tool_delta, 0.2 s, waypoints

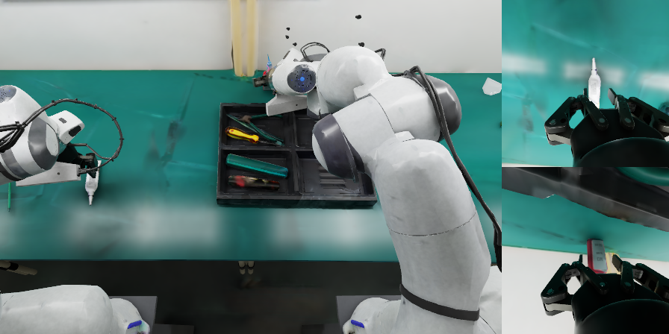R 67 794 775, -17 71 68, -97 0 -25, 70. L -479 788 393, 1 100 1, -99 1 -13, 51. Camera 847, 1 88 47, 100 -1 0

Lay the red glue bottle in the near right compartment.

R499498499501500500499 L500500500499500500501
